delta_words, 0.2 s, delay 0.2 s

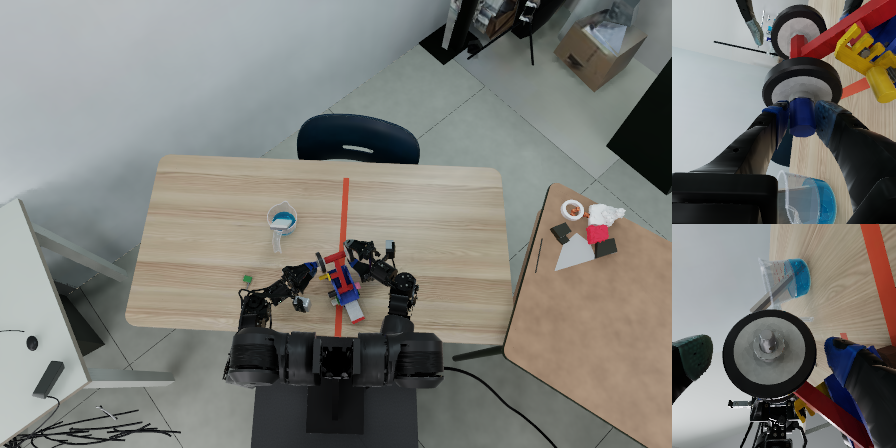R 32 1205 359, -77 25 59, 10 95 -29, 82. L -77 1203 309, 79 8 61, 9 97 -25, 17. Camera 1324, -1 94 35, 100 1 0

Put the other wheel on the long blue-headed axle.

R right 13 up 3 near 9 cw 1 open 1 L right 0 close 17
